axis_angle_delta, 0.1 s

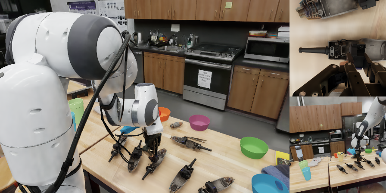R 449 27 64, 0 -9 -100, 100 1 0, 21. Camera -125 -305 676, 76 48 -43, 52 -85 -4

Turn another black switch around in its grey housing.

position: -0.2 -0.1 -0.4; rotation: 0.65 -0.75 0.10 0.1; gripper: 0.0
